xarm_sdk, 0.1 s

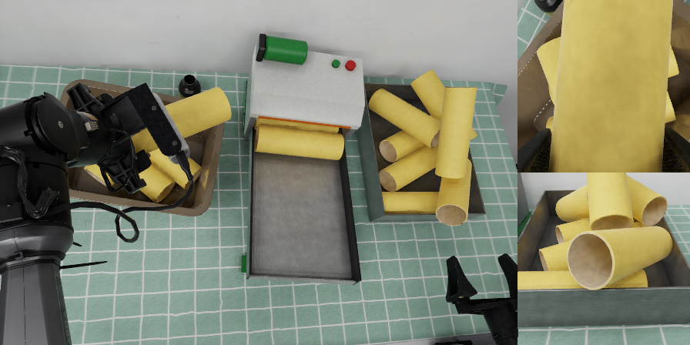R 178 -296 145, 96 -4 -28, -3 -100 2, 100. L 379 288 229, 39 -22 -89, -84 -49 -24, 55. Camera 156 206 733, 31 -19 -93, -7 -98 17
right.set_servo_cartesian([178.4, -296.4, 145.4, 175.9, -73.5, 1.9])
right.set_gripper_position(850)
left.set_servo_cartesian([378.8, 287.7, 229.0, -164.7, -22.2, -65.7])
left.set_gripper_position(472)

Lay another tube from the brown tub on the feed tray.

right.set_servo_cartesian([178.4, -296.5, 145.5, 175.8, -73.5, 2.0])
left.set_servo_cartesian([376.9, 244.8, 228.1, -165.2, -23.7, -73.1])
left.set_gripper_position(361)
